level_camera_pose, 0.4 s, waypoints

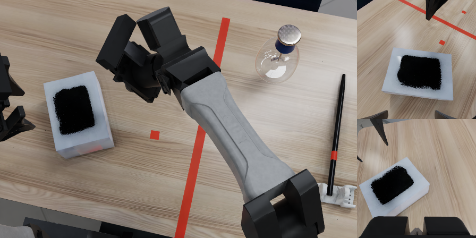R -93 780 304, -69 70 19, 34 8 94, 0. L -307 784 260, 66 71 25, 38 -2 -92, 74. Camera 910, 0 96 30, 100 0 0
R477695326431570519534508594000 L423696315566571525538498408074

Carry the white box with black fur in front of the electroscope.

R470701324431572505521513597000 L422700313569570517529495404074
